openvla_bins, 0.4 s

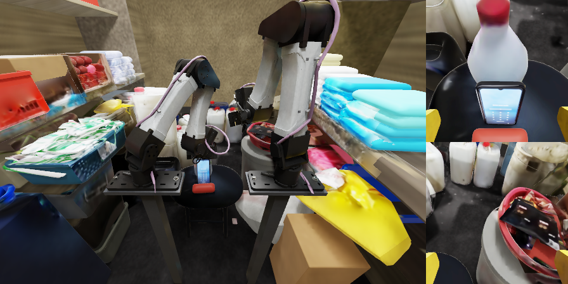R 154 -118 744, 18 -12 98, 96 -20 -20, 94. L -57 59 802, -6 13 99, 100 -5 7, 94. Camera 1114, 0 -85 -53

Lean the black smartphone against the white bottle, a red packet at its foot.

128 128 128 128 128 128 254 127 123 122 127 128 128 255
